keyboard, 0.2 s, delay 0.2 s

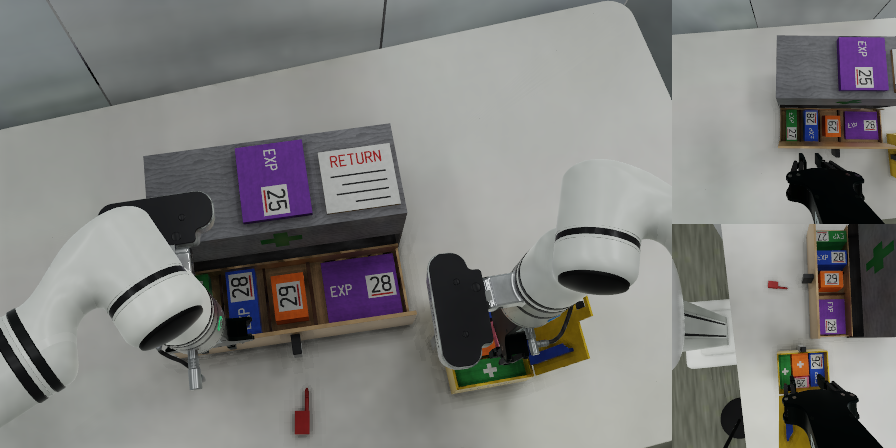R 178 813 165, -2 100 0, -16 0 99, 45. L -129 793 147, -1 100 7, 99 0 16, 23. Camera 900, 0 94 33, 100 0 0

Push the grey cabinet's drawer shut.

R> x1 L> d22 r2 s19 i3 x6
